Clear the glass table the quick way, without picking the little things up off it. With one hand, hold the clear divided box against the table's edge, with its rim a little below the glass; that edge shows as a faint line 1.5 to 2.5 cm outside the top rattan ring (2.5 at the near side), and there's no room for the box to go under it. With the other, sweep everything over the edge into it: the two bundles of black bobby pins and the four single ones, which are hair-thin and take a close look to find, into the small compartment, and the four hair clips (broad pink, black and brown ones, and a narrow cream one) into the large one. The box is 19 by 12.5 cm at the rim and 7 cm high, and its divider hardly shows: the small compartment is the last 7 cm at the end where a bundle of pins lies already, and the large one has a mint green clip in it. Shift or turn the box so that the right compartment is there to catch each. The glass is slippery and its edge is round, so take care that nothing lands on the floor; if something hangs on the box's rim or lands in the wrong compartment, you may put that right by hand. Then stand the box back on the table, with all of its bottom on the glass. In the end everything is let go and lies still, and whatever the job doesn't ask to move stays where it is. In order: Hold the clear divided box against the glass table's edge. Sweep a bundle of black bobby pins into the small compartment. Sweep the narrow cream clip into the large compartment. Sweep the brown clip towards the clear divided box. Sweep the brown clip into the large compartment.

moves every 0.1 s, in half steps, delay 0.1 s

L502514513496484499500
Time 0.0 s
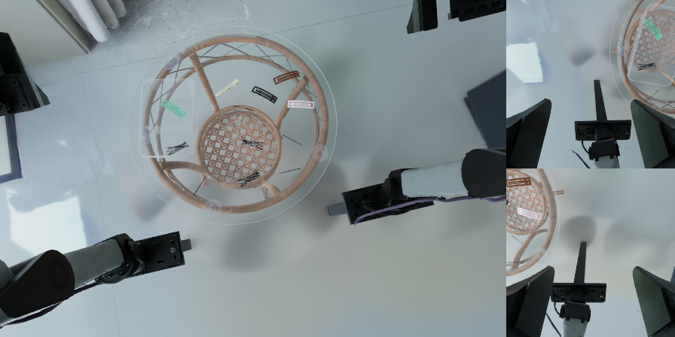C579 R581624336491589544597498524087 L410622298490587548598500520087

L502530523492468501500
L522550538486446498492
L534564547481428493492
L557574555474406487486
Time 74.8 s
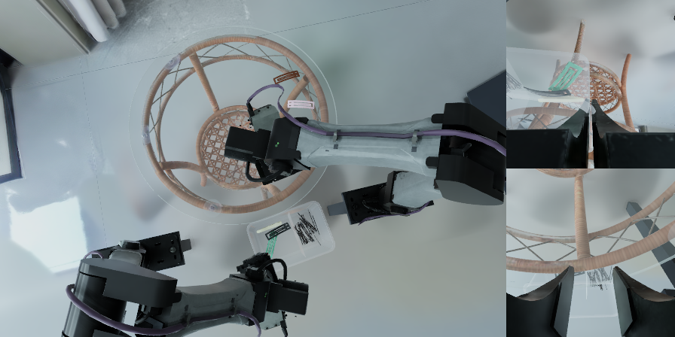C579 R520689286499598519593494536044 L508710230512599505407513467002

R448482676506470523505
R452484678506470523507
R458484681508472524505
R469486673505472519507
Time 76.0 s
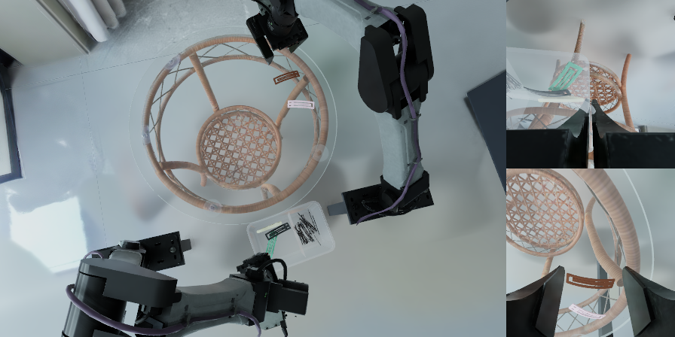C579 R521693361489598518588501548064 L508710230512599505407513467002

R468480531512496510500
R472484521508496510500
R472484521508496510500
R472484519508496510500
R472484519508496510500
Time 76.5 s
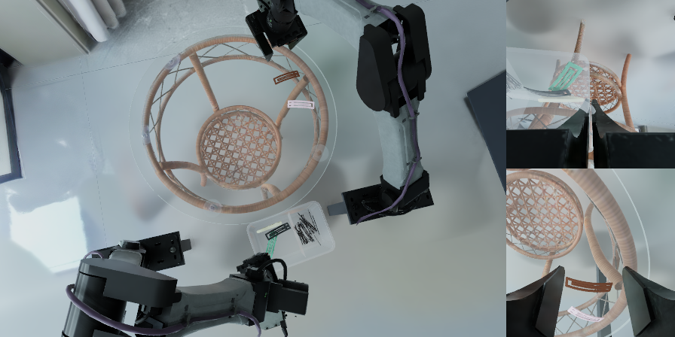C579 R520692363488597519587501549064 L508710230512599505407513467002

R475488516509496508500
R481492513505496507500
R486496508503498505500
R488498508503498505500
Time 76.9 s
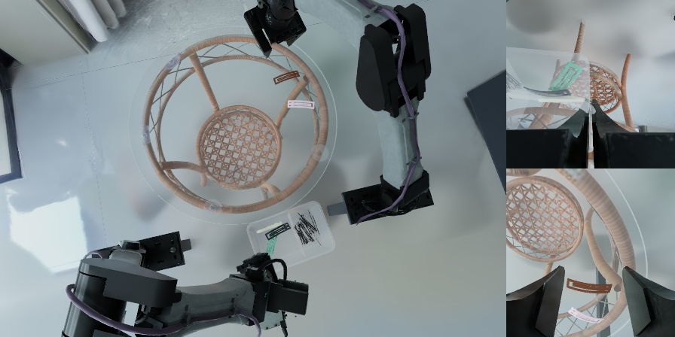C579 R519691364487597521587501549064 L508710230512599505407513467002

R491498505
R493500505
R495500503
R496500501
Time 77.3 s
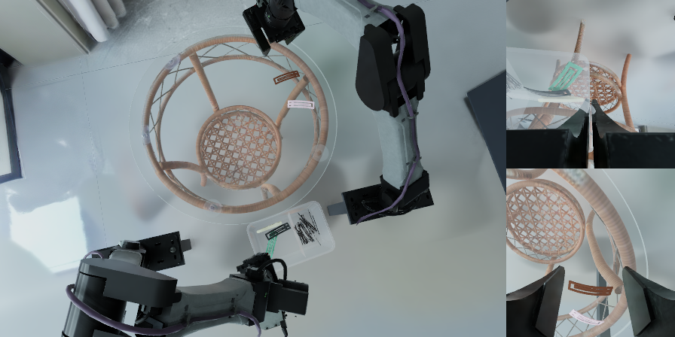C579 R518690365485596522587502550064 L508710230512599505407513467002

hold
hold
hold
hold
R504510489500502498467
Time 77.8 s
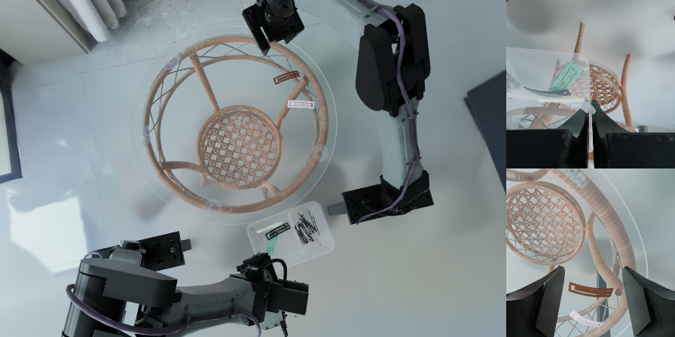C579 R518690365485596522587502550064 L508710230512599505407513467002

R508518479501502496467
R513526470501504494479
R518520467503506494500
R513496484509506497500
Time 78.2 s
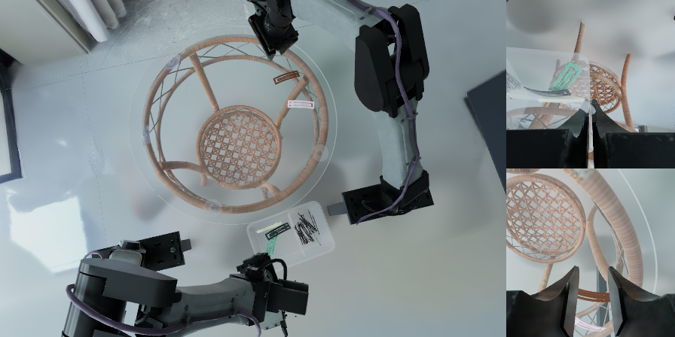C579 R518697361487597519586502551031 L508710230512599505407513467002

R508472501512508500500
R507468505510508502500
R507470505510508502500
R510470502508506499500
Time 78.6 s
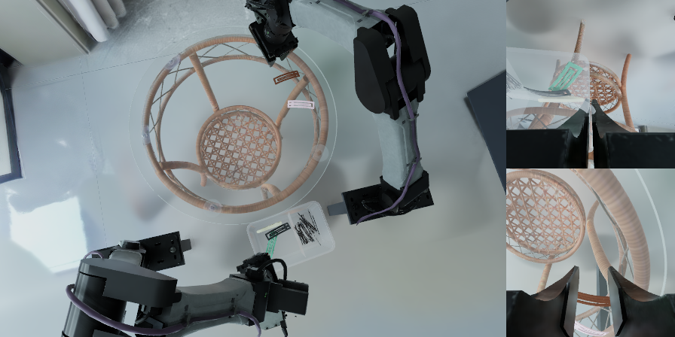C579 R518699360487597520586501551031 L508710230512599505407513467002

R510470502508506499500
R508470503508506499500
R504478503506504501500
R505498495
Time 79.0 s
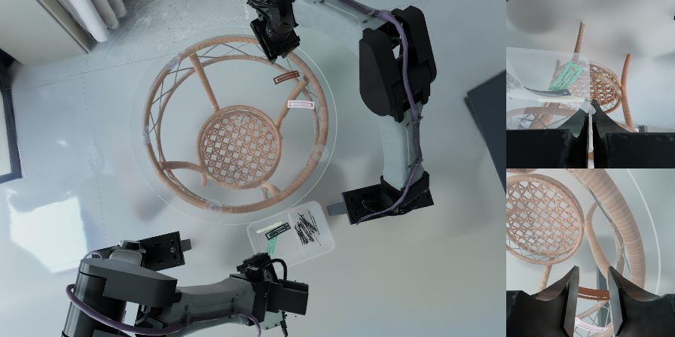C579 R519695360487596523587500549031 L508710230512599505407513467002

R506520489502500500500
R512534476
R513534470
R516520466
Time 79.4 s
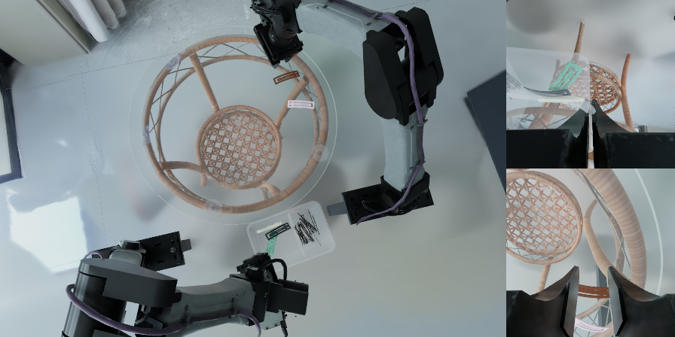C579 R522698357488596524588499548031 L508710230512599505407513467002

R517508462504500503500
R524508456500508502500
R527510452498516500500
R531510453498532500500
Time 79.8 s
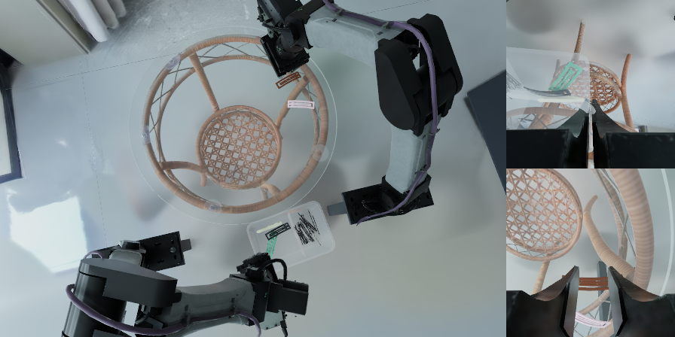C579 R526698350487596525589499546031 L508710230512599505407513467002

R533510453498544500500
R530510446498534500500
R527510440498522500500
R524510433498512500500
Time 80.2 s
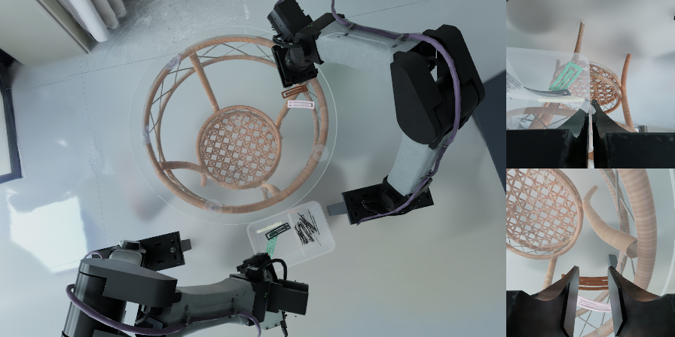C579 R531698342492596527595499531031 L508710230512599505407513467002

R522510433498508500500
R530512434493522495500
R538512438490538490500
R528512456493542495500
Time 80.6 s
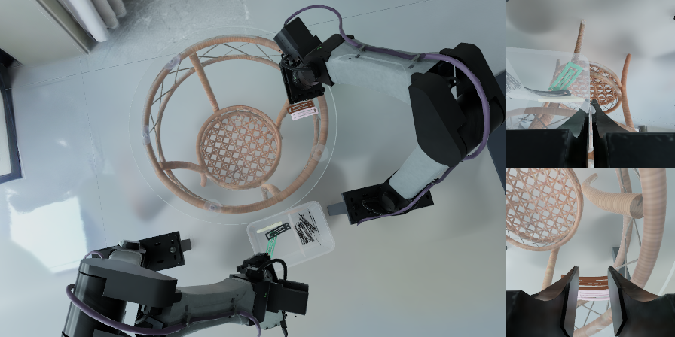C579 R534698332493596528597500524031 L508710230512599505407513467002

R520510469498540498500
R516510477496528497500
R511510484496518497500
R510510488495510495500
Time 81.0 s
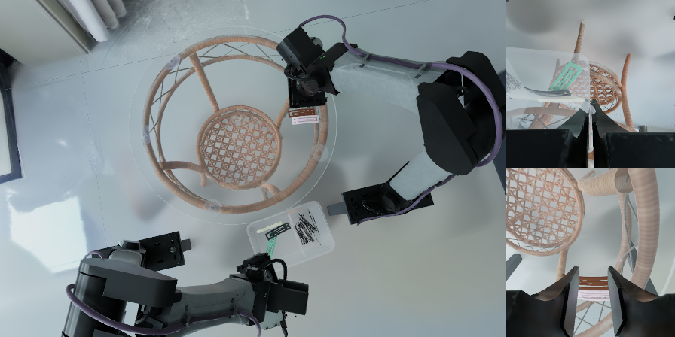C579 R536698329497595530600501508031 L508710230512599505407513467002

R510510488493504495500
R510510488493502495500
R511510486493500495500
R510510488495500495500
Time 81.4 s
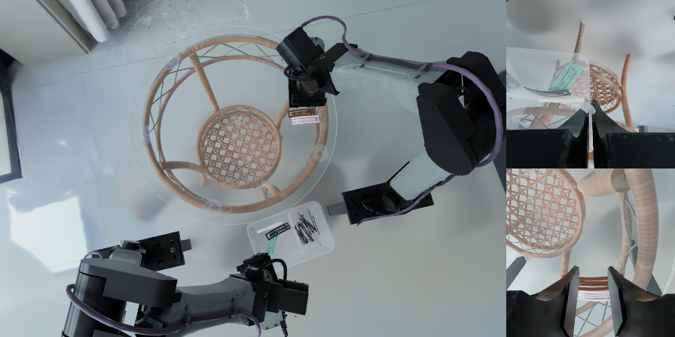C579 R536698329498595530600501504031 L508710230512599505407513467002

R508510489495500495500
R508510489495500495500
R508510489495498495500
R508510489495498495500
R508508489495498495500
R508508489495498495500
R508508491495500495500
R508508491494500497500
R508508491494500497500
R508508491494500497500
R508508491494500497500
R508508491494500497500
R508508491
R507508493
R507508493
R508508491
R514508480494518497500
R520508467495536495500
R525508454495548495500
R527508440492552497500
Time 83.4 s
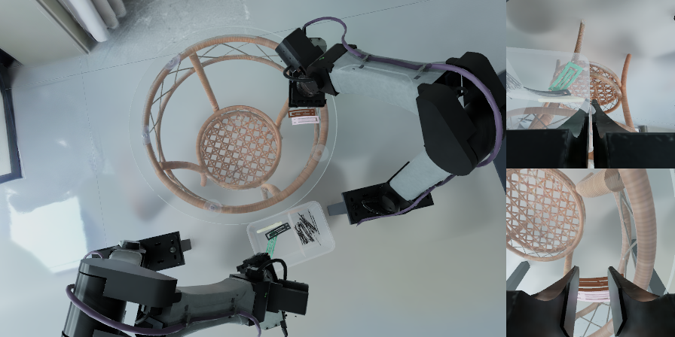C579 R536698329501595532600501496031 L508710230512599505407513467002

R527508426491554496500
R525510419490558498500
R516510409490560498500
R510510398490560500500
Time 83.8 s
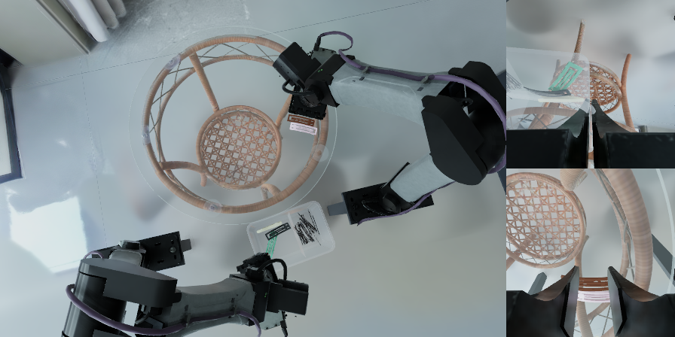C579 R538698322509594533596500472031 L508710230512599505407513467002

R494510385488556500500
R500500500500500500500
R500500500500500500500
R505500519
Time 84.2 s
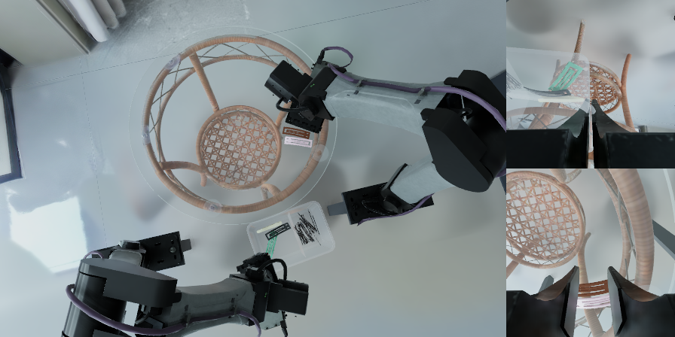C579 R537698316513594532593499464031 L508710230512599505407513467002

R503500519
R503500519
R503500519
R503500519
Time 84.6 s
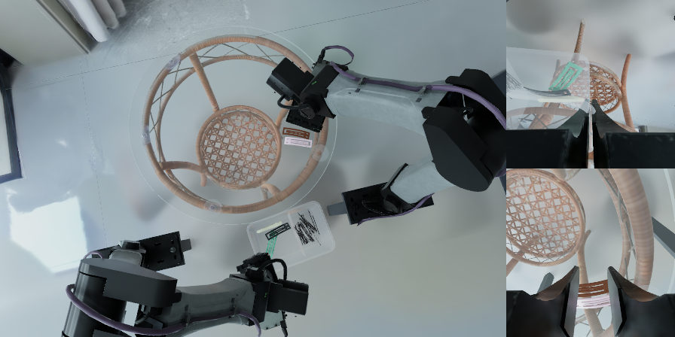C579 R537698316513594530593499464031 L508710230512599505407513467002

R505484517
R505468515
R505450515
R503434517
R491434527509500506500
